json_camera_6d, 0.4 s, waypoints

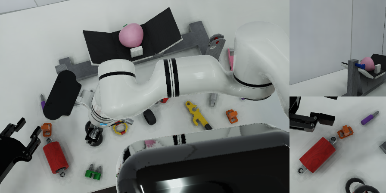R -117 73 854, -24 29 93, 30 -89 35, 42. L -264 73 823, 45 -74 50, 89 43 -17, 36. Camera 922, 0 -37 -93
{"right": {"position": [-0.117, 0.073, 0.854], "rotation": [-0.924, -0.361, -0.124, 0.300, -0.888, 0.349], "gripper": 0.042}, "left": {"position": [-0.264, 0.073, 0.823], "rotation": [0.092, -0.523, -0.847, 0.890, 0.425, -0.167], "gripper": 0.036}}

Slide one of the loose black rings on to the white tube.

{"right": {"position": [-0.127, 0.077, 0.857], "rotation": [-0.925, -0.359, -0.128, 0.296, -0.888, 0.352], "gripper": 0.000}, "left": {"position": [-0.264, 0.073, 0.823], "rotation": [0.092, -0.523, -0.848, 0.890, 0.426, -0.166], "gripper": 0.036}}
